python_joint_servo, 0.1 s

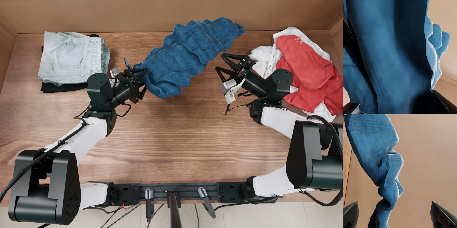R joints -5 100 41 61 -57 -81, 422 -151 239, 62 78 3, 7 -9 99, 65. L joints -6 90 38 32 38 -93, 402 111 191, 68 -68 -26, 37 1 93, 55. Camera 62 27 790, 31 -1 -95, -2 -100 0
right.servo_j([-0.080, 1.746, 0.719, 1.073, -0.996, -1.418])
right.gripper.move(0.065)
left.servo_j([-0.104, 1.568, 0.663, 0.564, 0.666, -1.621])
left.gripper.move(0.055)

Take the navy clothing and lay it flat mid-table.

right.servo_j([-0.152, 1.578, 0.565, 0.995, -0.968, -1.504])
right.gripper.move(0.066)
left.servo_j([-0.100, 1.559, 0.669, 0.575, 0.686, -1.609])
left.gripper.move(0.015)
